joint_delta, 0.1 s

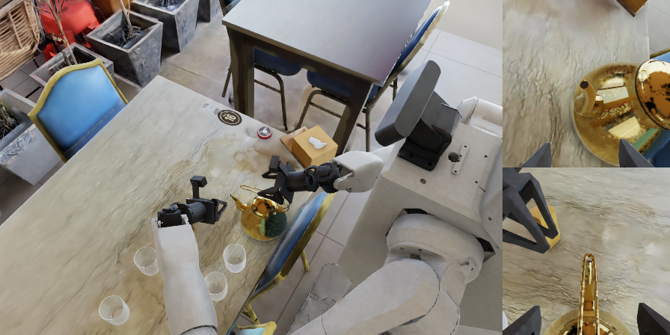R joints -1 -35 44 136 -52 -41 -54, 422 -31 241, 82 25 -52, 30 -95 0, 60. L joints 44 47 -64 -91 44 36 56, 528 62 161, -17 -78 -60, -90 -13 43, 42. Camera 131 499 1236, 30 -47 -83, -85 -53 -1

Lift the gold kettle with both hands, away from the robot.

R504498506492512512504501 L493486496502499504480501
